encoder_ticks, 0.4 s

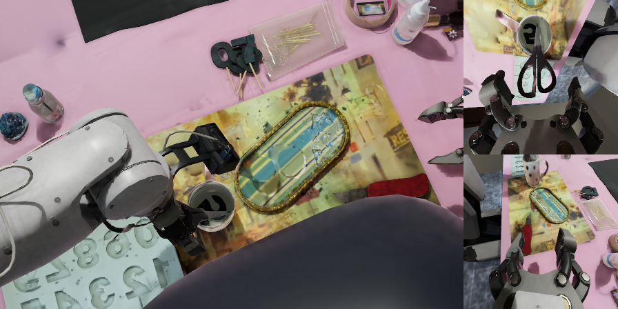R joints -26 -2 -14 -83 -76 -41 -57, 270 -354 126, 20 88 -44, 97 -23 -1, 65. L joints 3 -60 5 -105 3 -5 -77, 299 51 171, -17 -11 -98, -96 -21 19, 110. Camera 183 12 1005, 20 -8 -98, -38 -93 0
1752,2021,1885,1108,1183,1577,1398,65,2082,1367,2103,858,2077,1994,1175,110

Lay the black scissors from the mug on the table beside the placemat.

1752,2021,1885,1108,1183,1577,1398,65,2078,1350,2146,878,2089,1993,1208,69
